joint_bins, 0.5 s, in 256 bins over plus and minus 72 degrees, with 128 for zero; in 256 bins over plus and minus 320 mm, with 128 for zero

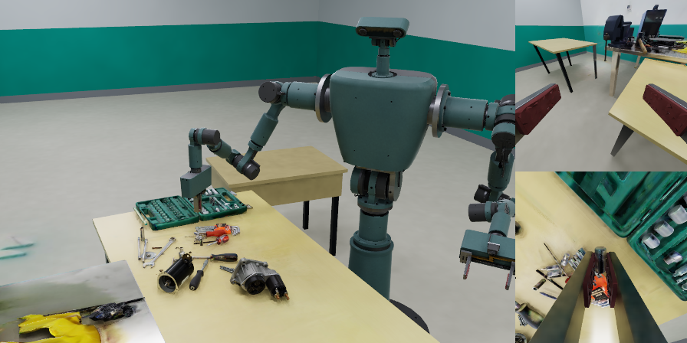R joints 109 -65 93 110 28 -122 -88, 321 -581 76, 0 1 -100, -100 -9 0, 9. L joints -62 -92 107 -139 29 33 -18, 514 417 180, 96 -1 -26, -1 -100 0, 86. Base. Camera 1752 472 862, -82 -46 -34, -49 87 0

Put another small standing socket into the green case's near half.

71 138 159 145 140 157 46 0 128 128 128 128 128 128 128 255 128 128 128
